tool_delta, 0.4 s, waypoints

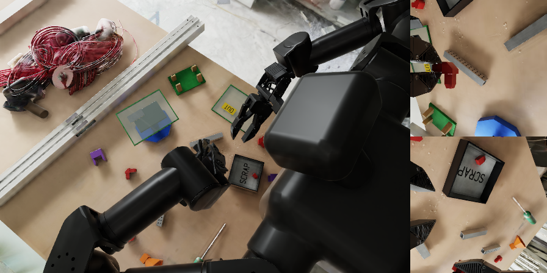R 121 893 252, -45 64 -62, -87 -48 13, 42. L 13 836 208, 3 85 53, -78 -31 54, 12. Camera 964, 0 96 27, 100 0 0

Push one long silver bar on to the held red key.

R532360440523475542501 L459474504509486553488
